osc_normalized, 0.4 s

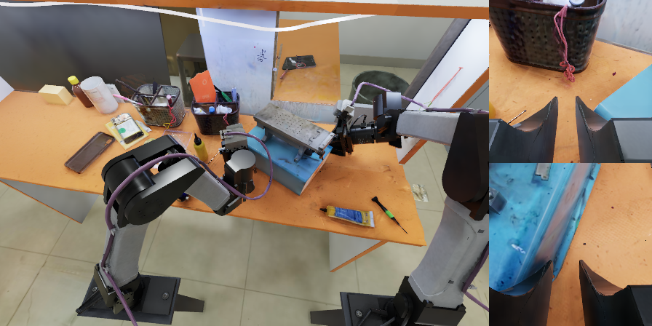R 445 -186 52, 21 87 -44, 97 -25 -3, 27. L 429 102 62, 96 28 -5, 28 -96 5, 17. Camera -21 8 624, 56 8 -83, 8 -100 -4

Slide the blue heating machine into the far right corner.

[-0.110, -0.061, 0.002, -0.004, 0.008, -0.268, 0.36, 0.173, -0.120, 0.010, 0.031, -0.011, -0.253, 0.55]
